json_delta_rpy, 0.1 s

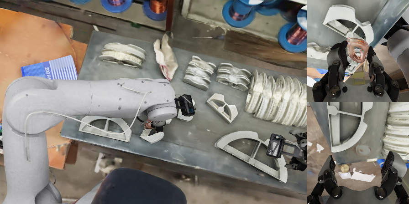R 433 -399 259, 9 13 -99, 99 7 10, 107. L 360 49 235, -6 0 -100, -84 -54 5, 41. Camera 200 -4 1213, 22 9 -97, 37 -93 0

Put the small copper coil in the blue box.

{"right": {"grip": 0.90}, "left": {"position": {"x": 3.4, "y": 28.1, "z": 1.4}, "rotation": {"roll": 0.3, "pitch": 0.2, "yaw": 0.8}, "grip": 0.00}}
